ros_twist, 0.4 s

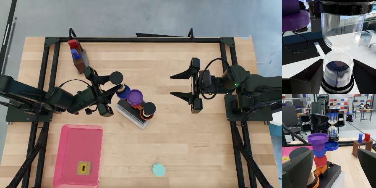R 16 -119 281, 4 100 -7, 100 -4 0, 54. L 26 80 297, 39 -88 27, 91 40 -2, 35. Camera -226 -8 932, 31 0 -95, 0 -100 -1

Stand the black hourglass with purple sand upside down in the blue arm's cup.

right_twist: {linear: {x: 0.000, y: 0.000, z: 0.000}, angular: {x: 0.00, y: 0.00, z: 0.00}}
right_gripper: {position: 0.055}
left_twist: {linear: {x: -0.010, y: -0.009, z: -0.001}, angular: {x: 0.00, y: 0.00, z: 0.00}}
left_gripper: {position: 0.000}
